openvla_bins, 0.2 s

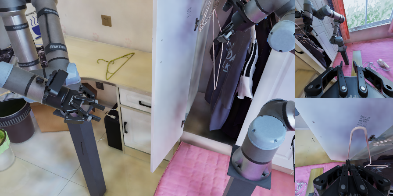R 277 -229 939, -45 34 83, 51 -66 55, 4. L -156 49 763, 89 39 22, -21 79 -57, 41. Camera 974, 0 -76 -65

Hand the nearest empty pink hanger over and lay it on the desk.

128 125 122 124 128 130 0 127 125 120 128 128 128 118
